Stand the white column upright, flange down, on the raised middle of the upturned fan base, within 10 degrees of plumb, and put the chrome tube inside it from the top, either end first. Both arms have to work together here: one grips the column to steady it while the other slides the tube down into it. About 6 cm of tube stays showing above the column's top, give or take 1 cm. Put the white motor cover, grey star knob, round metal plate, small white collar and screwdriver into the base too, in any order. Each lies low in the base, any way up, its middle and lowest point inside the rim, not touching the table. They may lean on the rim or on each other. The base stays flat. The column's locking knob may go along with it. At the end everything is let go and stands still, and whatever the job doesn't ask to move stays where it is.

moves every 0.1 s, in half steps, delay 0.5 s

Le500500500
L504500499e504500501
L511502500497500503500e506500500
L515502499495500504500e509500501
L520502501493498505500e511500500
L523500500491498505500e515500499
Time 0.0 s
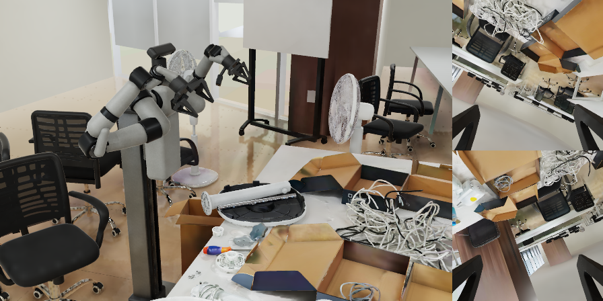C520 R480601631574563475556464575090e383629622 L524600745573563473498541591089e452630812

L528500501489498506500e517500500
L532500501488498507500e519500499
L536502500488496507500e521500499
L538504499486496509500e523500498
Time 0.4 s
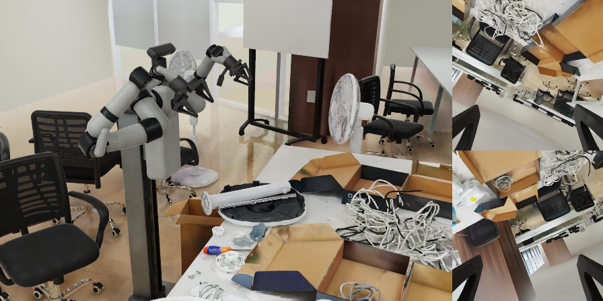C520 R480601631574563475556464575090e383629622 L526602745571565472497543590089e453630812

L539504496486498509500e527498499
L543506495486498509500e527498499
L545506494486496509500e529498498
L546510492485496512500e530496495
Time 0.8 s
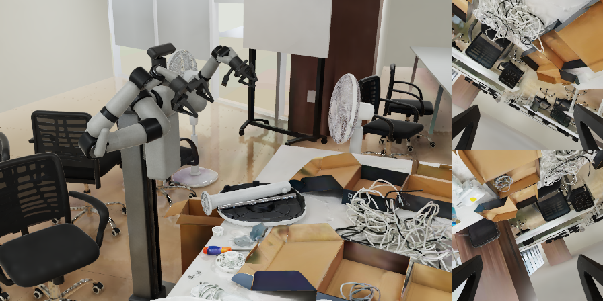C520 R480601631574563475556464575090e383629622 L533604745566567467492550586089e458630812

L546512487486496514500e532496495
L546516485486496514500e532494495
L544516482488498513500e532494495
L546520479488498513500e534494494
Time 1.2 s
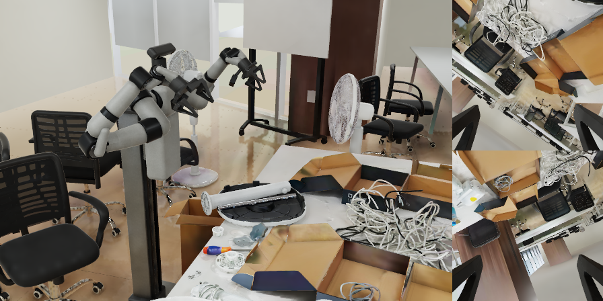C520 R480601631574563475556464575090e383629622 L542607744560570462486556582089e463629811

L544522475488496515500e533492492
L541524472490496514500e533490492
L538526469492498513500e533488490
L535530466493498515500e533488490
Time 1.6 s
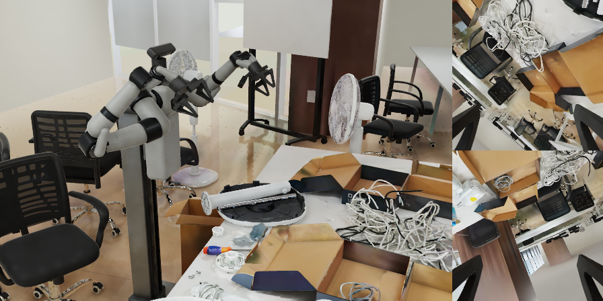C520 R480601631574563475556464575090e383629622 L549612741553573458479560577089e469629810

L529532464495496515500e532486488
L524534461497498514500e530486489
L519538459497500514500e530484489
L517540458498498513500e529482487
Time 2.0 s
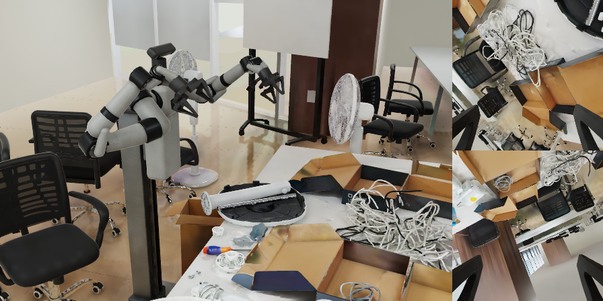C520 R480601631574563475556464575090e383629622 L557620735544577454470561573089e476627809

L513542459501498515500e528480488
L504544458503500514500e527478486
L501544461504498511500e523478487
L495546462506500511500e521478488
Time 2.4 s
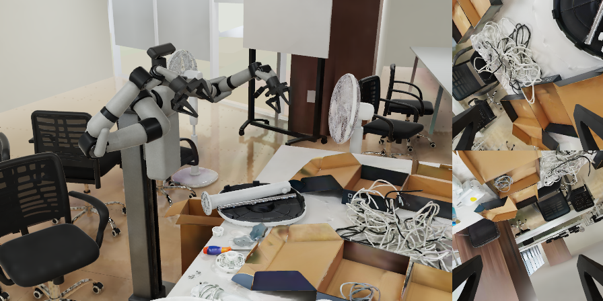C520 R480601631574563475556464575090e383629622 L561630726533581452462558572089e482624806

L489548464508500510500e521478486
L484548468510500509500e519476487
L479546471509500507500e515476488
L477548477511500507500e513476489
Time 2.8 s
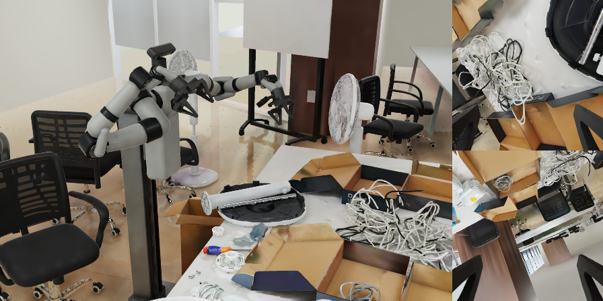C520 R480601631574563475556464575090e383629622 L561643717522587455455550574089e488620803

L472550482513500506500e510476488
L470550488513502506500e509474488
L469548492512502504500e507474489
L467546497514500503500e505476490
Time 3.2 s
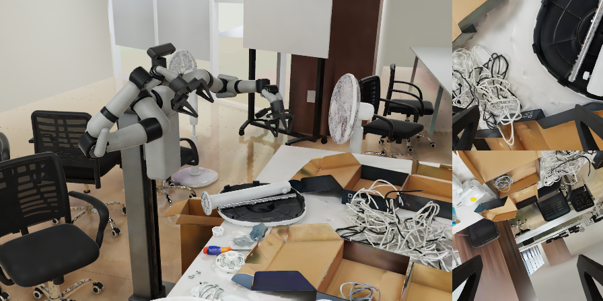C520 R480601631574563475556464575090e383629622 L555656710513591462452540578089e491616801

L467544502513502502500e505476490
L466542506513502502500e503476490
L466542512515502501500e502476493
L467538514515502499500e502478493
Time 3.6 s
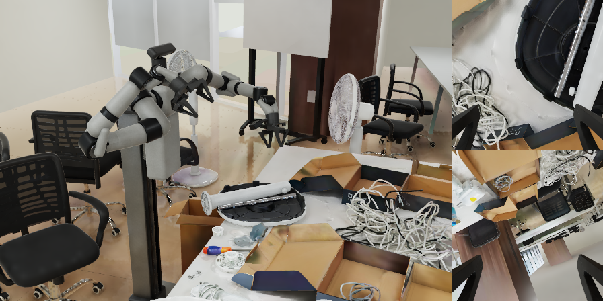C520 R480601631574563475556464575090e383629622 L547667708507595470451530582089e493612799

L468536516513502500500e500478494
L471534519512502498500e498480494
L474530522512502498500e498480494
L475526524512502498500e497482497
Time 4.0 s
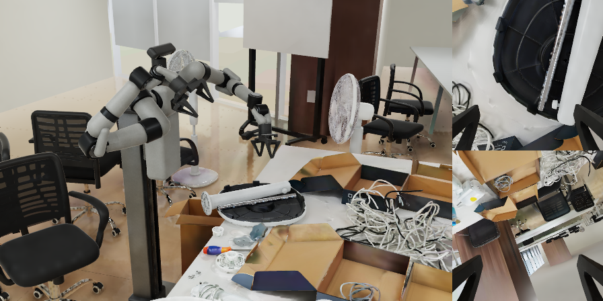C520 R480601631574563475556464575090e383629622 L538677709503598480452519586089e493607797

L478524523511502496500e497484497
L480522522509502497500e497486497
L482518519508502499500e497486497
L488514519508500497500e497488497
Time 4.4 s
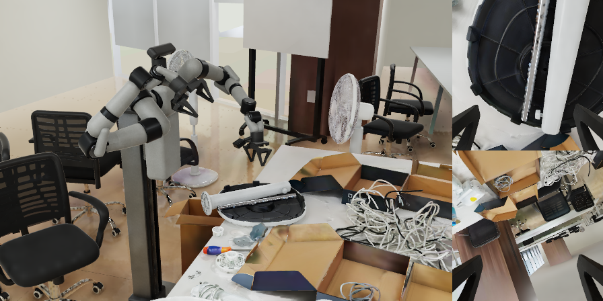C520 R480601631574563475556464575090e383629622 L528686714501600491455508589089e493603796

L491512516505500496500e497490499
L492510513503502497500e497492499
L495506510504500499500e497494499
L501504508e500496500
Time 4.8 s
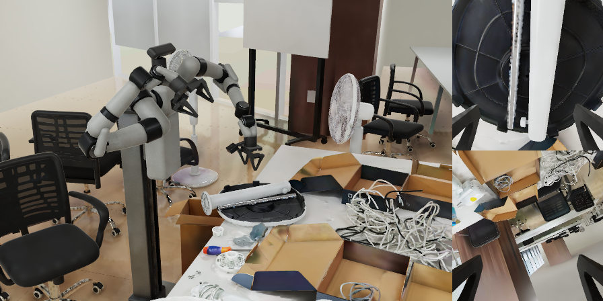C520 R480601631574563475556464575090e383629622 L523691718501600498456502590089e492601796

L504502505e500498500
L503502503
L503500503
L503500503
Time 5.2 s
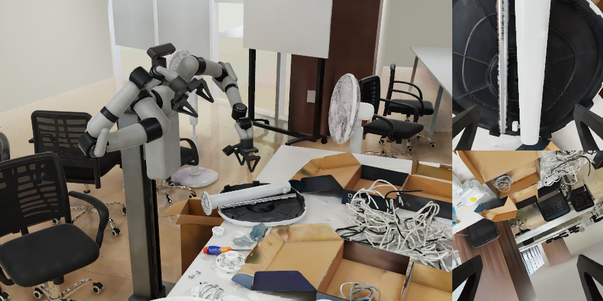C520 R480601631574563475556464575090e383629622 L520693721501600501457500590089e492599795

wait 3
L506526506498500505495
L512552509495502510495
L506570506493502515488
L498572501490502519490
L500568500490502519495
L497568499492502513500
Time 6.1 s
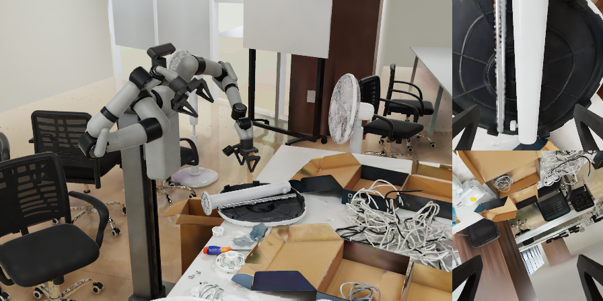C520 R480601631574563475556464575090e383629622 L522694722502600501456499590087e492600795

L493570492493502509500
L487550488494504506500
L488548490
L491554488
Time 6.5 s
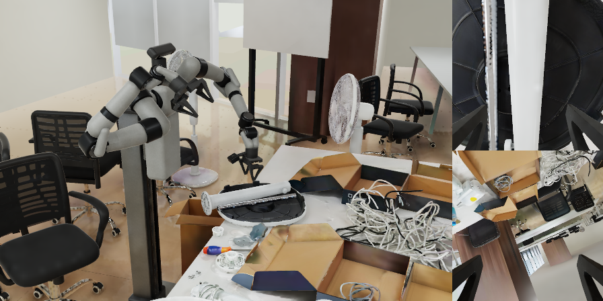C520 R480601631574563475556464575090e383629622 L525708725491600497457499590074e494607793

L491552488
L486544490
L494522489498500501460
L498506490498500501460
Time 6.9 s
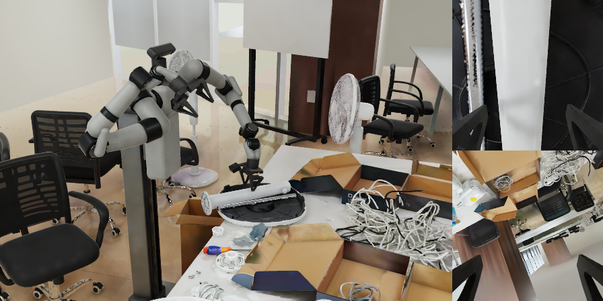C520 R480601631574563475556464575090e383629622 L524721724488599495458499591074e496616790

L500498494498500501460
L499498496498502501460
L501498496498500501460
L501498497498500501460
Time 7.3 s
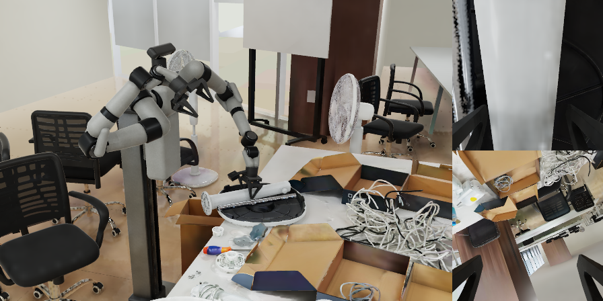C520 R480601631574563475556464575090e383629622 L522728723487599495458499591056e496621788

L501470497
L501440497
L506406498498504494490
L513388502497508486490
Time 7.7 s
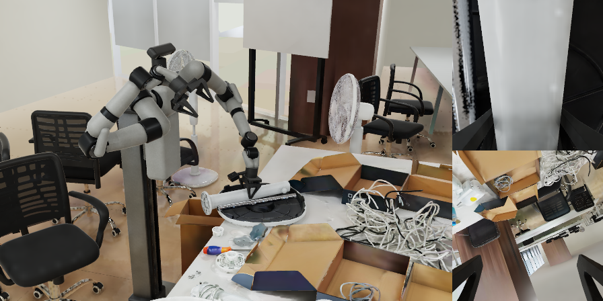C520 R480601631574563475556464575090e383629622 L522728723487599495458499591051e496621788

L515396507496512476490
L513414512494516472490
L513430512491518469490
L518432508490520467490
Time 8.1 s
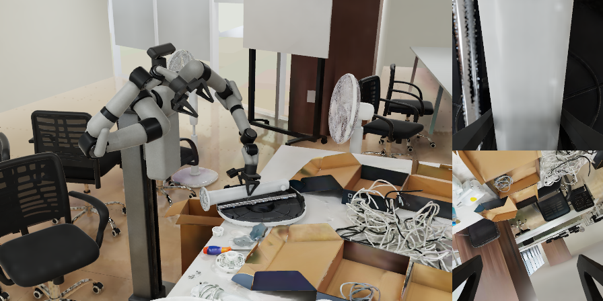C520 R480601631574563475556464575090e383629622 L521719722487599494460501592051e495615791

L515434505491520469490
L513434506491520469490
L511434507491522469490
L511434507491522469490
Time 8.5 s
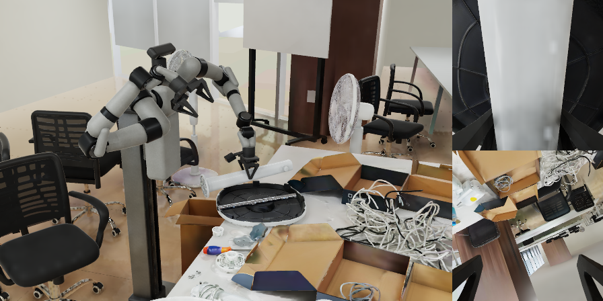C520 R480601631574563475556464575090e383629622 L523702724504599490471511595051e490601797

L513434506491520469490
L510434505491520469490
L508434505493520469490
L508434505493520469490
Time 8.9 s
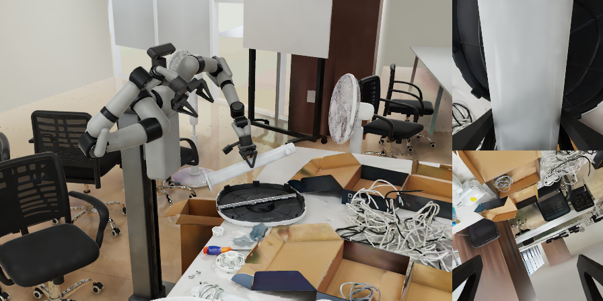C520 R480601631574563475556464575090e383629622 L526689725524595482488521597051e483591801

L510438505492520471490
L510442505492518473490
L505464502496510484490
L499486498
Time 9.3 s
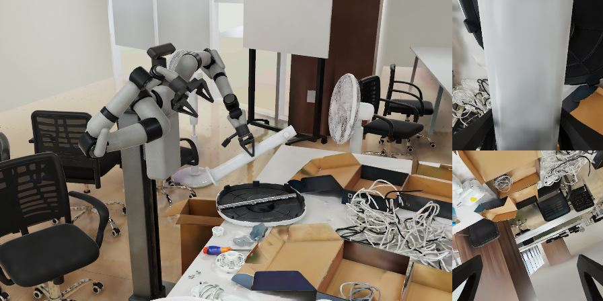C520 R480601631574563475556464575090e383629622 L528677726541587472508527596051e473583804

L499494496
L498494494
L498494494
L498494494
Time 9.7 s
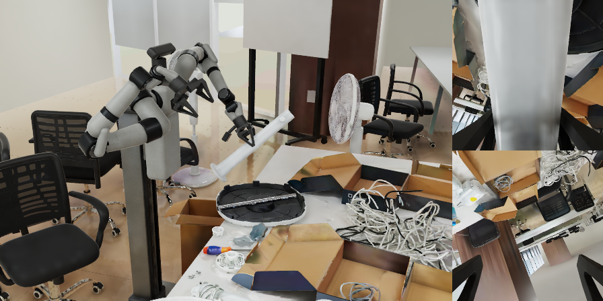C520 R480601631574563475556464575090e383629622 L529667728552578464523528593051e466578806

L498494494
L500494494
L500494494
L499496496
L499498496
L499496496
L499496496
L499496496
L499496496
L499496496
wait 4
L505502502499500498490e502502499
L522504509497498492490e506504500
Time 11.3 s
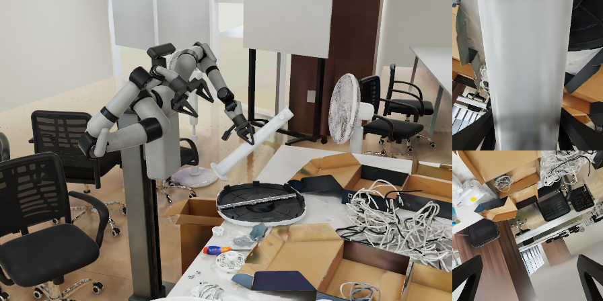C520 R480601631574563475556464575090e383629622 L529666727552577463524529593051e465578806

L543508518498496482490e512510498
L558512530497496474490e518516498
L558512526495502468490e524520496
L560508525495506462490e528522494
L551504522496512459490e529524492
L539494509496520455490e531524491
L523488498496526453490e533526490
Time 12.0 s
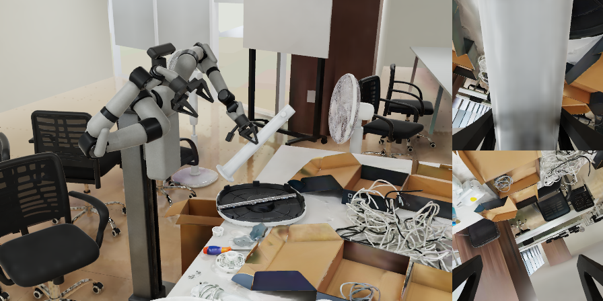C520 R480601631574563475556464575090e383629622 L538667731563568462527527592051e467579806

L500490489495532457490e530526489
L479494484495538462490e528526490
L463498481495540468490e528524488
L453500481495538474490e524522489
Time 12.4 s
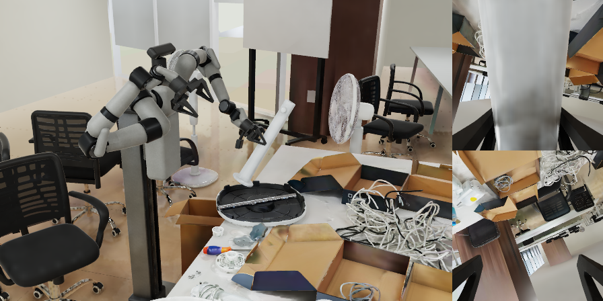C520 R480601631574563475556464575090e383629622 L546667736576545453544518588051e472584804

L455498482494536479490e520518491
L465494487494528483490e516514492
L476500492497516492490e511510494
L490502497497506499490e506504498
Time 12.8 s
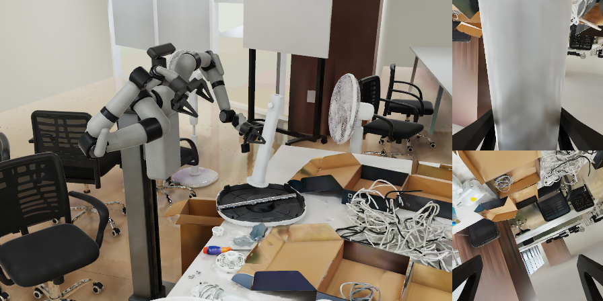C520 R480601631574563475556464575090e383629622 L541667734569524432569506572051e477588803

L503496497
L505494496
L506496500
L506496500
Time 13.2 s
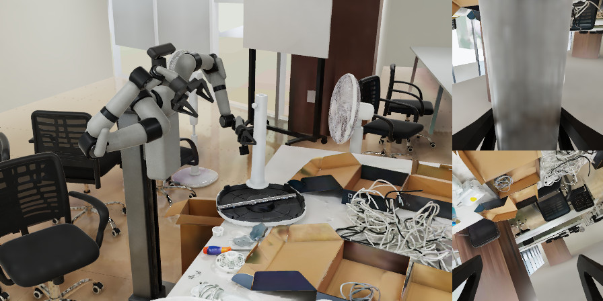C520 R480601631574563475556464575090e383629622 L534667732558517421580501559051e479590801

L506496500
L506496500
L506496500
L506496500
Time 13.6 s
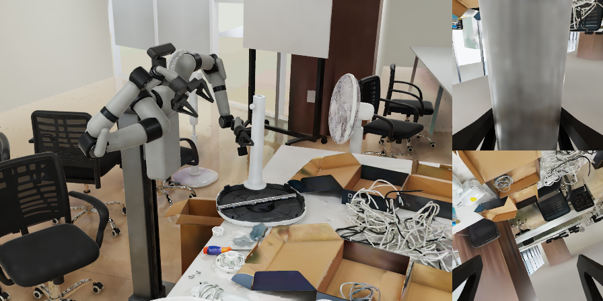C520 R480601631574563475556464575090e383629622 L533666731558517420581501559051e480590801

L506496500
L506498500
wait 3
R501500497e500500500
R502502495e502502499
R506504487e504504499
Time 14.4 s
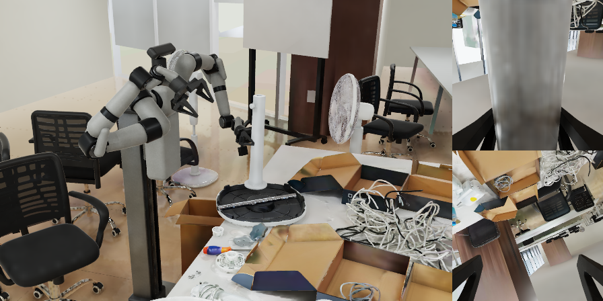C520 R480602630574563476556464575090e383630622 L534666731558516420581501558051e480591801

R509506478502502499500e505504496
R512508474504502499500e505506496
R514510469e507508495
R517512464504502499500e511508494
R519514459506502500500e512510493
R521518458506502500500e514510493
R523522458504500499500e514512493
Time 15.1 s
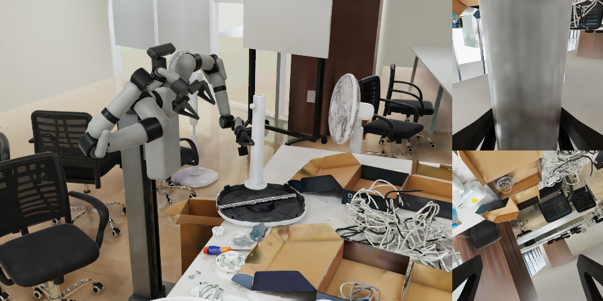C520 R482603627573564476557463573090e384630622 L534666731558516420581501559051e480591801

R525528457504500501500e516514492
R529534456507500502500e518514491
R530538459507498502500e521516492
R532544465507496502500e523518492
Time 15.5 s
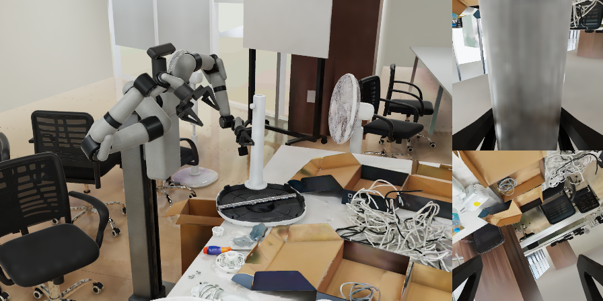C520 R486607619572566478558460571090e386632620 L534666731558516420581501559051e480591801

R536550470505496502500e525518493
R538554476506494504500e527516492
R539560484506492506500e529516492
R542562491506490506500e530518494
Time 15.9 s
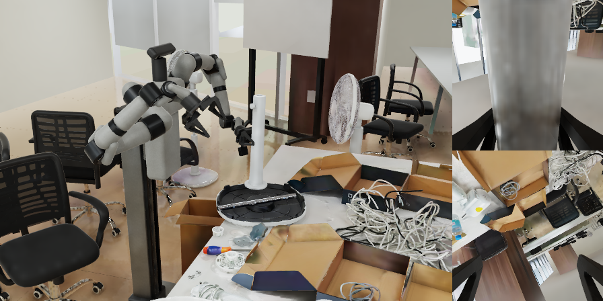C520 R493617610570569482559458569090e391635618 L534666731558516420581501559051e480591801

R544566503505488507500e532518495
R543568514505486507500e532516495
R544570527503482508500e535516496
R543572536503480508500e537516497
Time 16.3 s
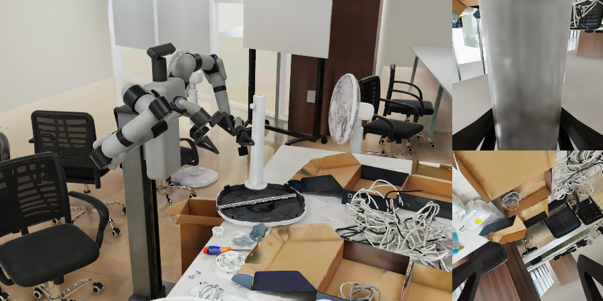C520 R501631606567573489558458570090e396639617 L534666731558516420581501559051e480591801

R540570547503478508500e538514499
R539570556502476510500e540512498
R535568568500474511500e542510499
R532564576499472509500e540510500
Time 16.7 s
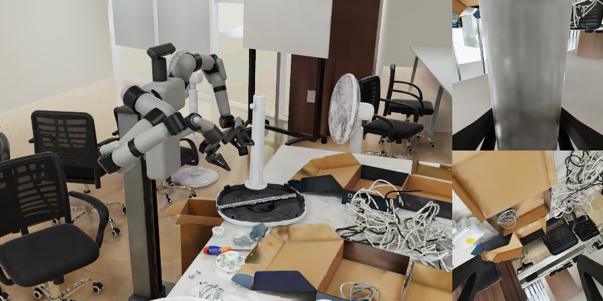C520 R509645609563577497554459574090e402642616 L534666731558516420581501559051e480591801

R525560580499470509500e539508503
R518558585497468510500e539506503
R513554589496466508500e539504503
R506550592494466506500e538504505
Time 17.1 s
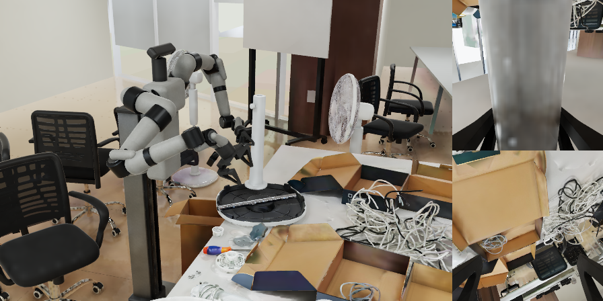C520 R516661621556583509544462581090e410645616 L534666731558516420581501559051e480591801

R497548591494466506500e536502506
R490544591494466506500e536500506
R486540584492466507500e536498506
R482536579492466507500e534496507
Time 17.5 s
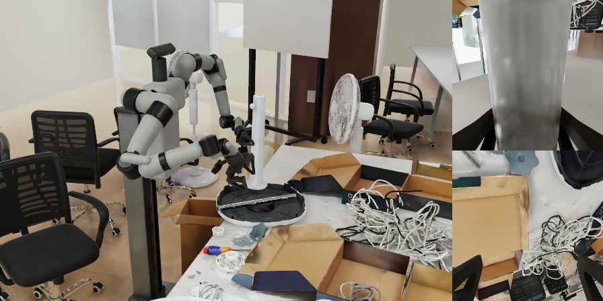C520 R519677642545587520524467591090e418646616 L534666731558516420581501559051e480591801

R478532574491466505500e532496505
R473530567491468503500e528496507
R471528562493470505500e524496506
R470526553493472505500e524494506
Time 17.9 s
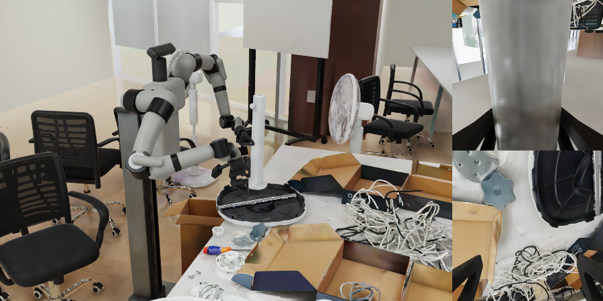C520 R517686658535590525506471596090e424646618 L534666731558516420581501559051e480591801

R471522544491474503500e521494505
R471520538492476503500e517494505
R476518532492480501500e515496505
R478516523494484502500e512496504
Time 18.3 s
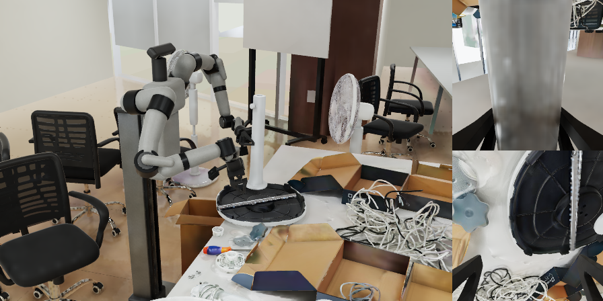C520 R511693673525593527485477596090e430646619 L534666731558516420581501559051e480591801

R482510519494486502500e510496503
R487508511496490501500e509496501
R494504506497492499500e504498501
Re502500499
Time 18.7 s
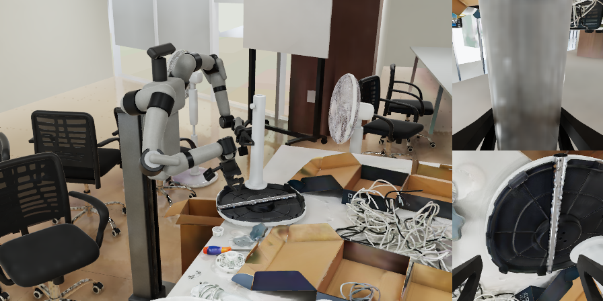C520 R504698682519595525469481593090e433645620 L534666731558516420581501559051e480591801

hold
hold
hold
hold
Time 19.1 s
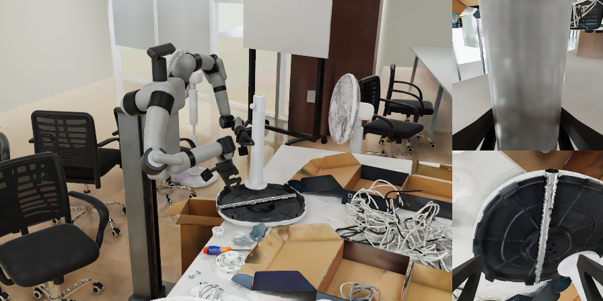C520 R502699685517596524463483591090e435644620 L534666731558516420581501559051e480591801

hold
hold
R491524512504504494490
R484548521510506486490
